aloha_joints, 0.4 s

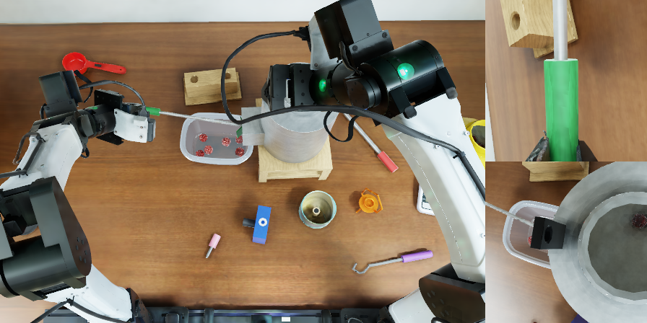R joints 26 99 113 -73 -9 22, 360 -44 324, 39 37 -85, 19 -93 -32, 95. L joints 16 104 65 -18 35 114, 438 275 115, 58 -43 -69, -73 11 -68, 14. Camera 30 33 898, 35 1 -94, 1 -100 -1
[0.271, 1.815, 1.135, -0.317, 0.602, 1.988, 0.15, 0.455, 1.723, 1.971, -1.278, -0.158, 0.379, 1.00]

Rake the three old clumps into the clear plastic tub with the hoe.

[0.264, 1.819, 1.138, -0.316, 0.618, 1.987, 0.00, 0.455, 1.723, 1.971, -1.278, -0.158, 0.379, 0.99]
